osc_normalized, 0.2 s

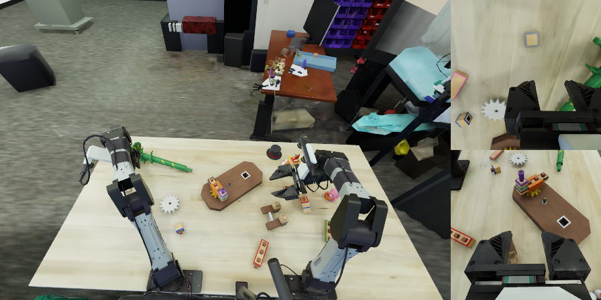R 331 -123 164, -1 87 -50, 100 1 0, 58. L 399 499 103, 2 12 -99, 99 15 4, 56. Camera -58 76 865, 63 1 -78, 4 -100 2

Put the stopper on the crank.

[0.000, 0.000, 0.000, 0.000, 0.000, 0.000, -0.24, -0.123, 0.251, -0.103, -0.046, 0.010, 0.125, -0.33]
